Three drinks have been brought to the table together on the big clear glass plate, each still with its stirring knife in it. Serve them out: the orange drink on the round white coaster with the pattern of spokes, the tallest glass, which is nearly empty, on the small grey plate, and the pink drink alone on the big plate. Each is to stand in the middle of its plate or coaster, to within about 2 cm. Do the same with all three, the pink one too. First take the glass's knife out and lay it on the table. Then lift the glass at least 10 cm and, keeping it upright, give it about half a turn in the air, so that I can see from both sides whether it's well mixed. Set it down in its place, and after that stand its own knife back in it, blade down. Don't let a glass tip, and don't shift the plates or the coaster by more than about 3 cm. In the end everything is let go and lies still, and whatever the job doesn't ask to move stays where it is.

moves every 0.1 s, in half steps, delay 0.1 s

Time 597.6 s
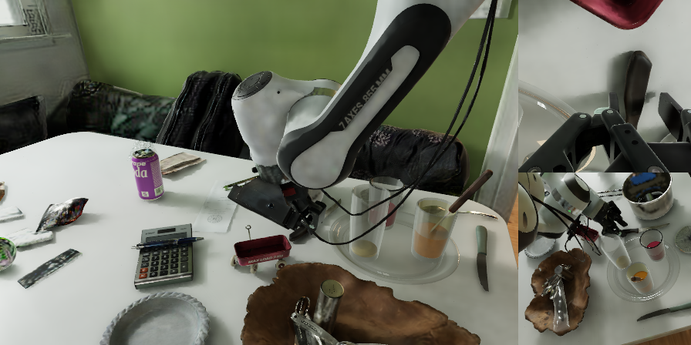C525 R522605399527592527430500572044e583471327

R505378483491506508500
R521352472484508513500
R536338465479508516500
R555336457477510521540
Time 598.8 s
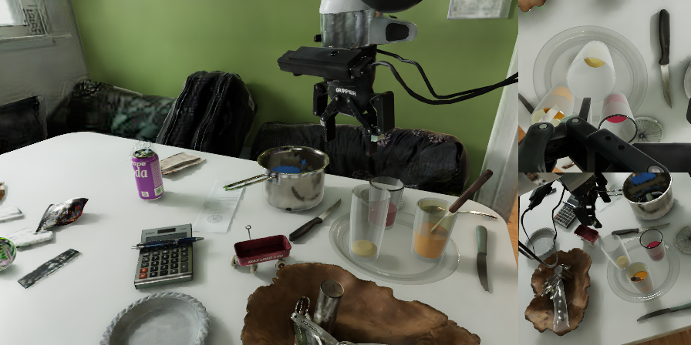C525 R541557384507600504443501582088e617436314

R532514463496502513500
R527520472496502511500
R522518477496502511500
R517512483498500511500
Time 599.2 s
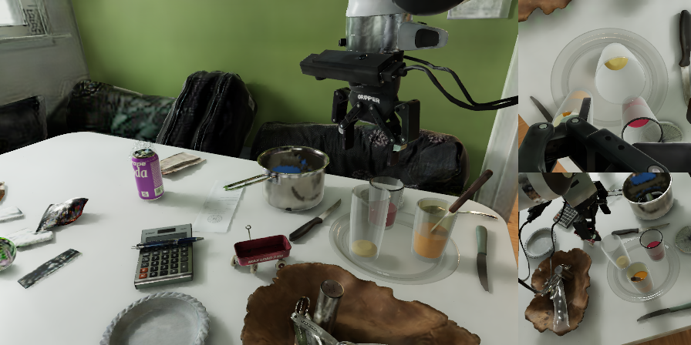C525 R547560377504600500444502583088e622433311

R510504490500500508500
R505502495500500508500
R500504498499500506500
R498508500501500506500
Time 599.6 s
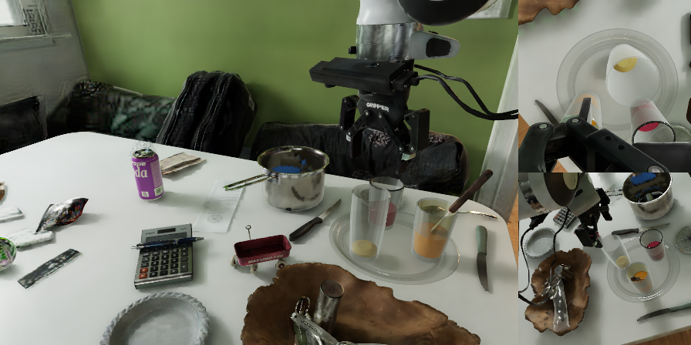C525 R549562376503600499445502583088e623433310

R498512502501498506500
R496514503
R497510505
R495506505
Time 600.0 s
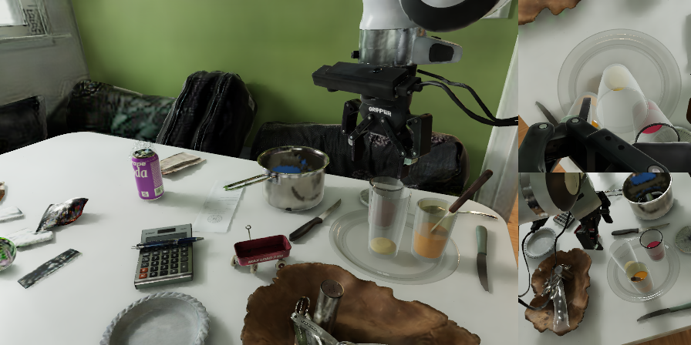C525 R550564375502600500445502583088e623433310

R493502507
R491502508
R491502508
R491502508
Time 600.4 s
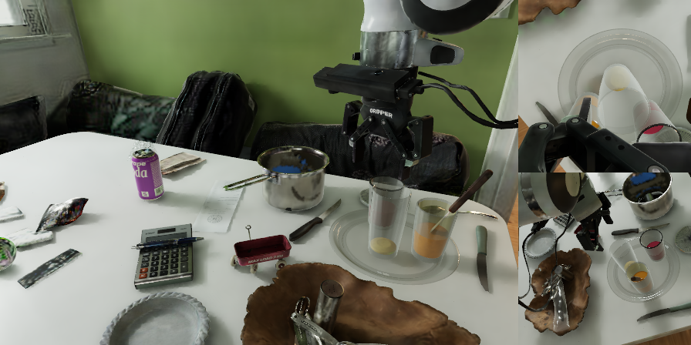C525 R549564375502600500445501583088e623433310

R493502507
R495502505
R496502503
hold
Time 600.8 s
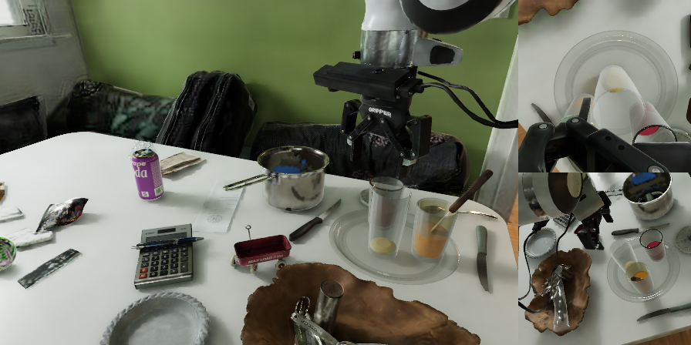C525 R549564376500600500444500583088e623433310

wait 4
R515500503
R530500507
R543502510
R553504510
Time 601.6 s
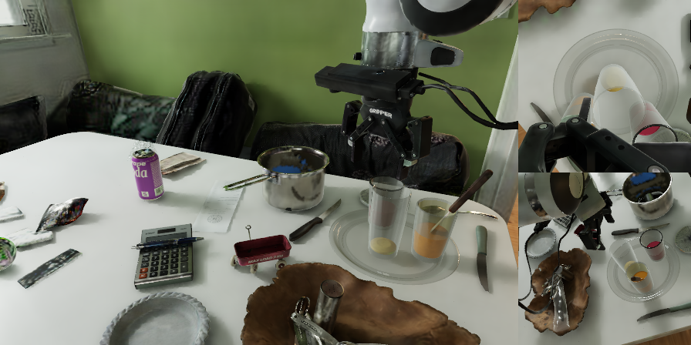C525 R551565377500600500444500583088e623433311

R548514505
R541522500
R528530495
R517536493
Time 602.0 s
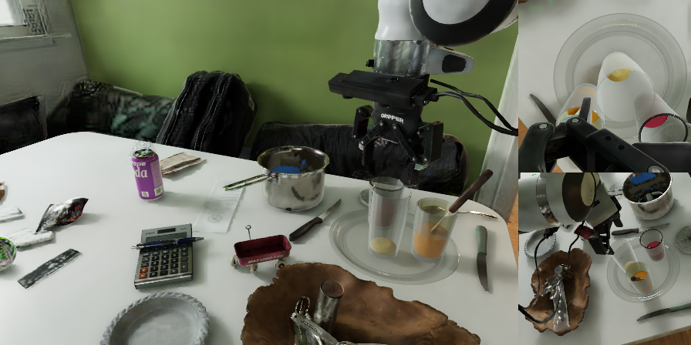C525 R556569378500600500444500583088e623433312

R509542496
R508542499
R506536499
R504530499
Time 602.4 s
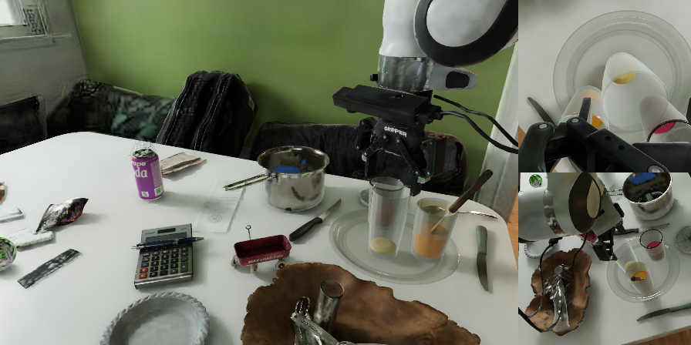C525 R557574378500600500444500583088e621434313

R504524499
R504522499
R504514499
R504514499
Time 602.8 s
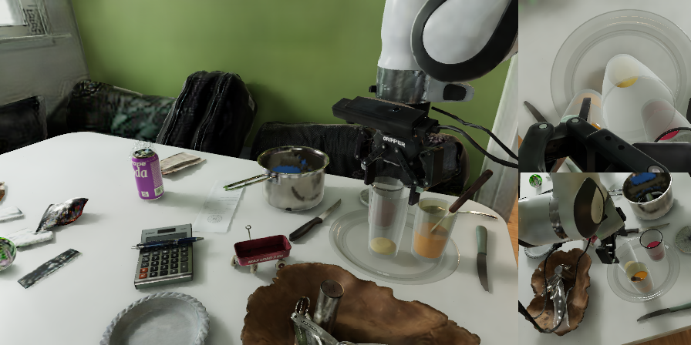C525 R557577378500600500444500583088e620435315

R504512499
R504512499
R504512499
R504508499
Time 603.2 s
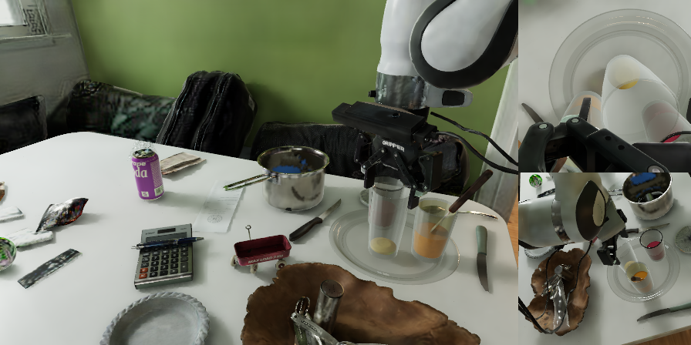C525 R557579378500600500444500583088e619436316

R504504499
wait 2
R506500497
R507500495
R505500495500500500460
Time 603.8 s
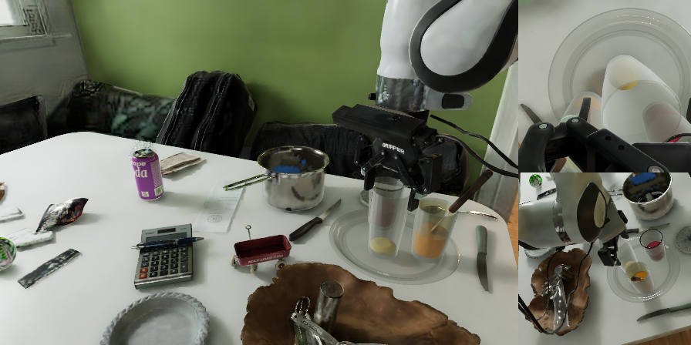C525 R557580378500600500444500583088e618436316

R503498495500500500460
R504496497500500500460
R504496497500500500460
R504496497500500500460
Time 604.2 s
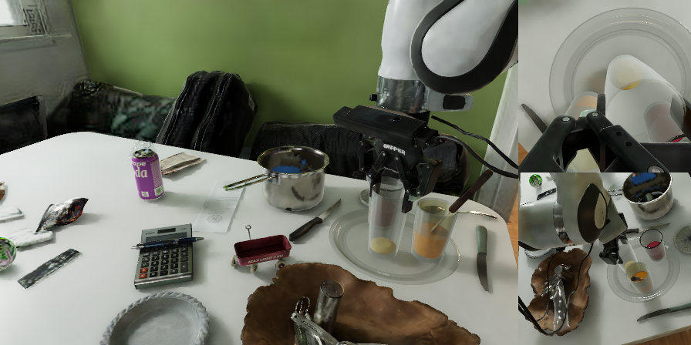C525 R557580378500600500444500583064e618436316

R504496497500500500460
R504496497500500500460
R502496498
R502496498
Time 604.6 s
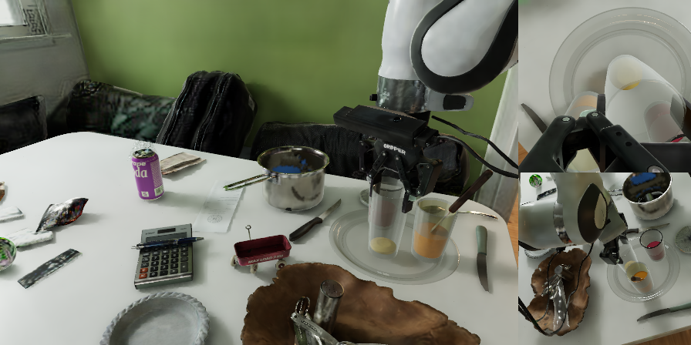C525 R558580378500600500444500583064e618436316

R501496496
R501496496
R500496498
hold
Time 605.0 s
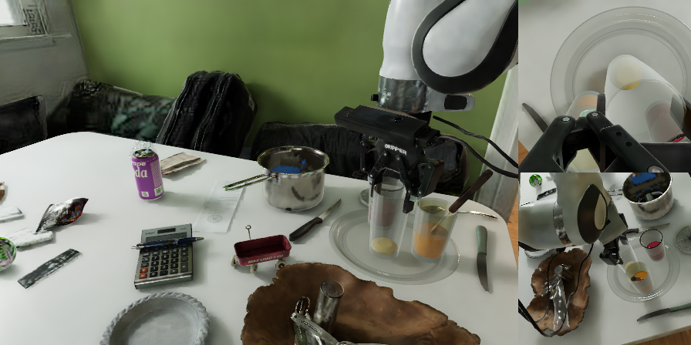C525 R558580377500600500444500583064e618436316

R498496500
R498496500
R498496500
hold
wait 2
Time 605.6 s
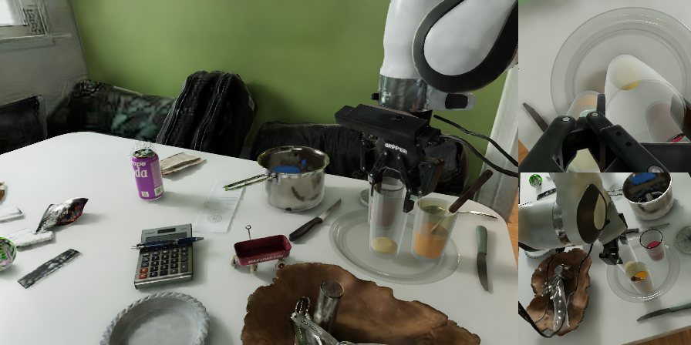C525 R558580377500600500444500583064e619435315

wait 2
R500474500
R500448500
R493416495
R489392494
R464400484
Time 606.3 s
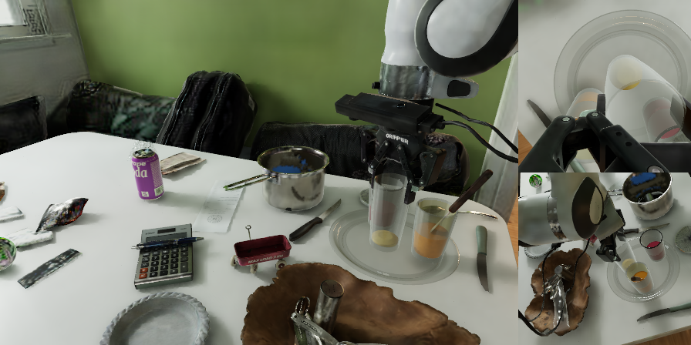C525 R557572377499600499444500583064e622433312

R447418476
R431438466
R445466476501504496490
R438480475501504496490
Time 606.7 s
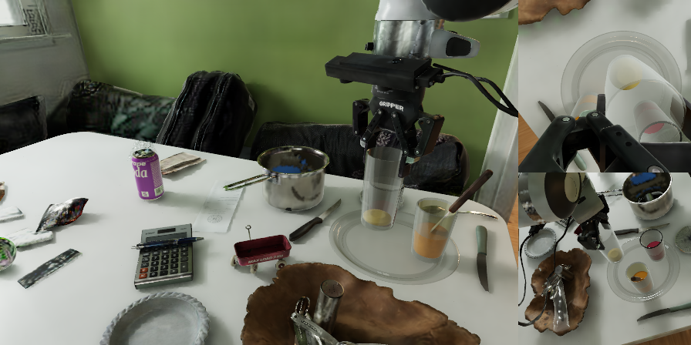C525 R549560372498600499443499582064e627431307

R435484478501506494490
R422482476501506494490
R436490486503506493490
R428494485503504493490
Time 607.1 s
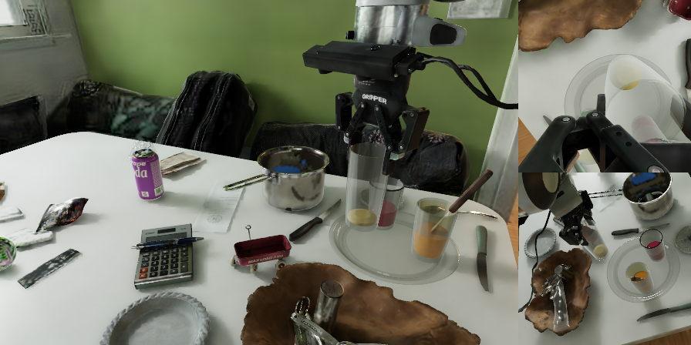C525 R540556366497600499443500582064e625431306

R424498486503504493490
R413498482503504493490
R431502491503504493490
R427502489503506493490
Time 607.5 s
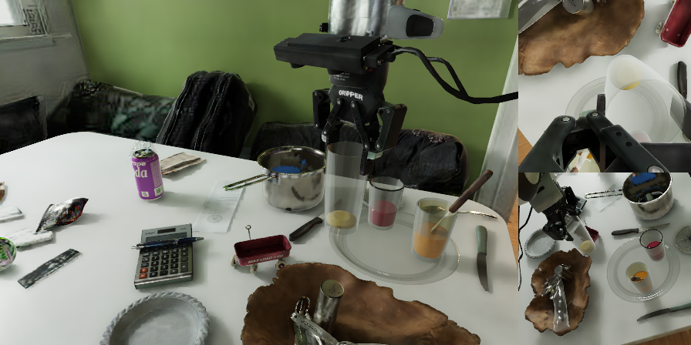C525 R530554361497600498443500582064e622432306

R422502488503506493490
R412500484505506493490
R427504491505504493490
R423504490505504493490
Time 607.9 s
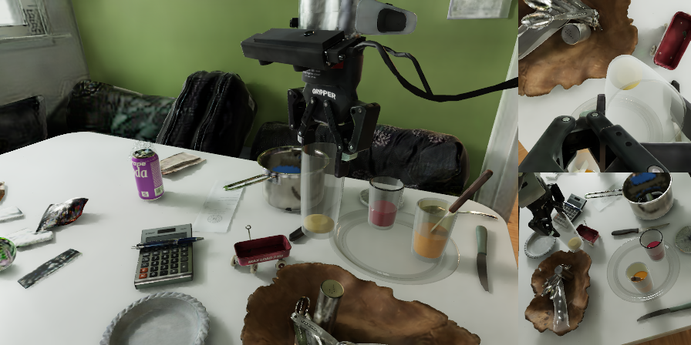C525 R520552356497600498443500582064e617434307

R419506491505504493490
R410504487505504493490
R426506494505506493490
R421506493505506493490
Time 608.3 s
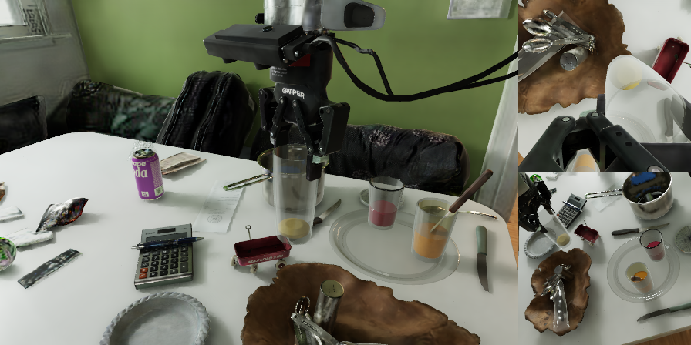C525 R510550351497600498443500582064e612436308

R417508491505506493490
R406506487505506495490
R424508494505504495490
R419510491505504495490
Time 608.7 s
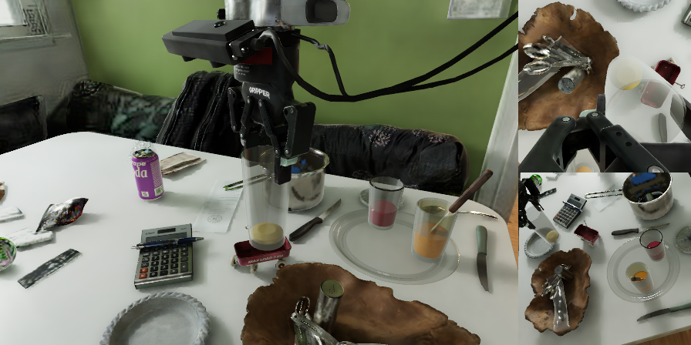C525 R500549346497600498443500582064e606439309

R417510491505506493490
R406508487505506493490
R422510494505506495490
R417512493505506495490
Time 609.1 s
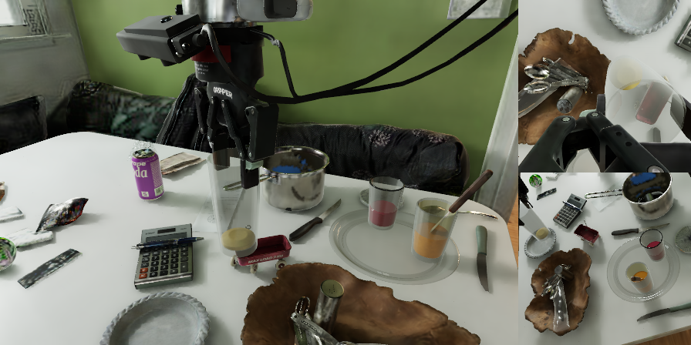C525 R490547342498600498442501582064e600444309

R413514494505506495490
R404512490505506495490
R420514497505506495490
R422516498505508495490
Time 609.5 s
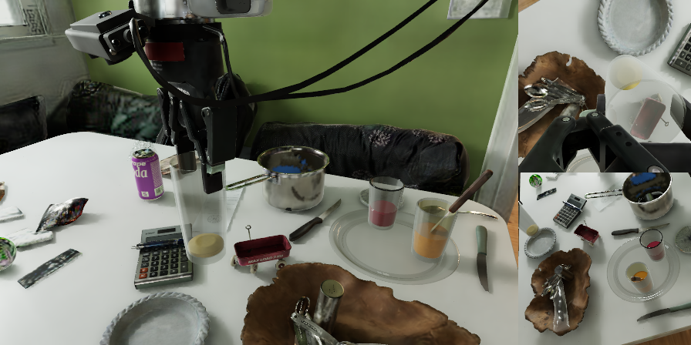C525 R479546337498600498442501581064e593449309

R429516501505508495490
R433516502506508497490
R438516504506508497490
R451518509506508497490
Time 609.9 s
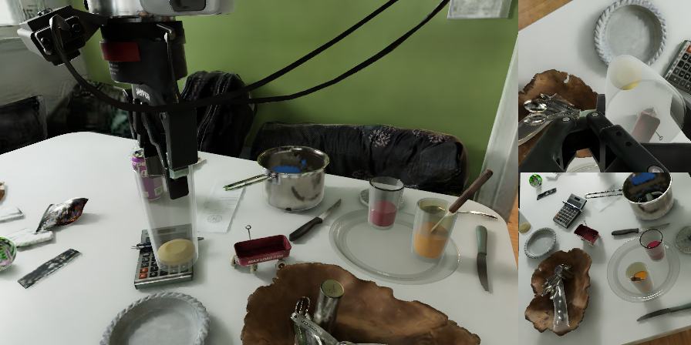C525 R472546334499600497442501581064e588454309

R458518512506508497490
R462518513506508497490
R466518515505508495490
R468520512505506495490
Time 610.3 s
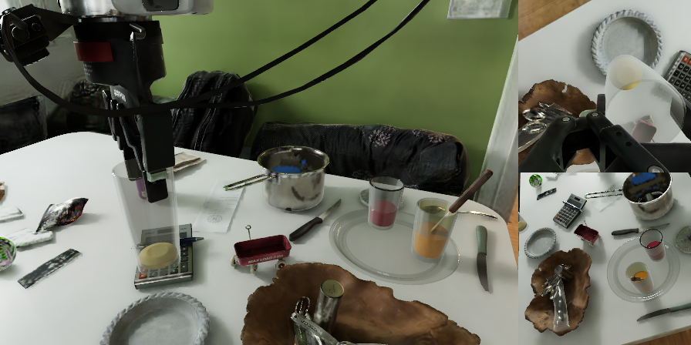C525 R467545332499600497442501581064e584458309

R468520512507506497490
R468520512507508497490
R472520513506508497490
R479520516506484497490
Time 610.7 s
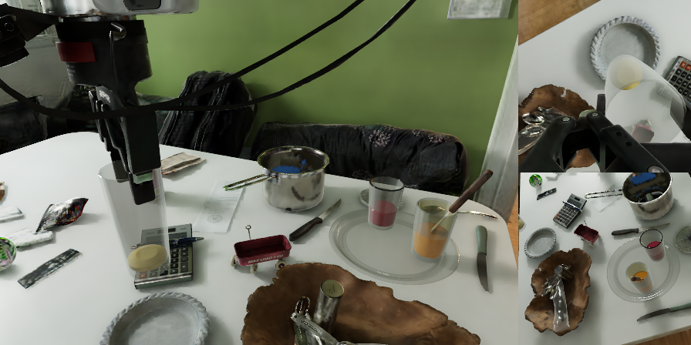C525 R465545331499600497442501581064e582461309

R484522521506458497490
R488522523506414499490
R490520522506382499490
R493520526504360499490
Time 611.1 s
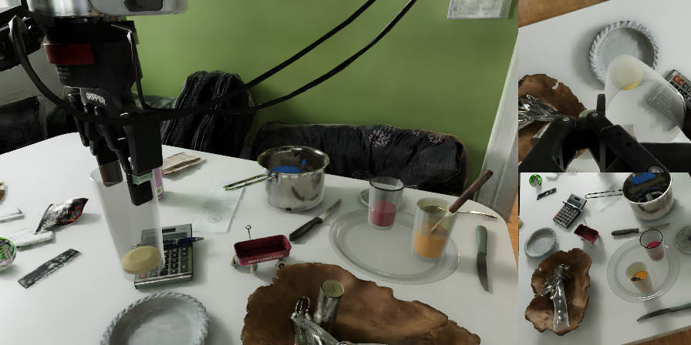C525 R463545330499600499417500555064e581462309

R493520528504352499490
R493520528502346500490
R493520526502344500490
R495520525502344500490
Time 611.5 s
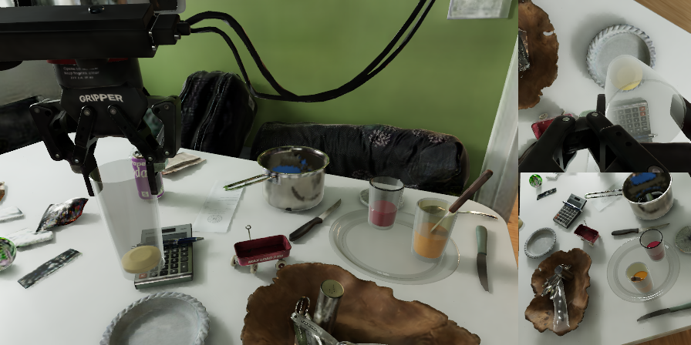C525 R463545331500600499402499480064e582463312

R495520525504342499490
R495520525504342499490
R495520525504342499490
R495520525502342500490
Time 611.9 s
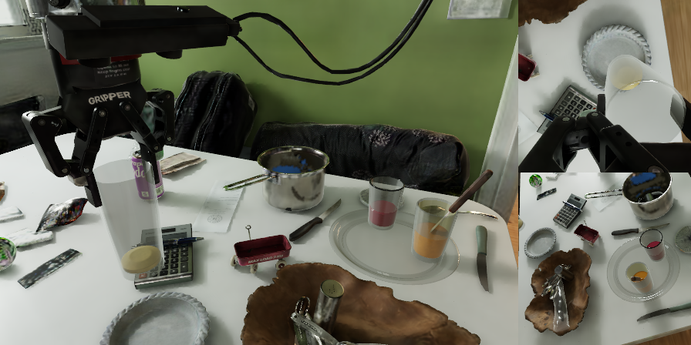C525 R463545330500600499439499421064e582463314

R495520527502342500490
R495518527502354500490
R493518528502366500490
R493516528502394500490
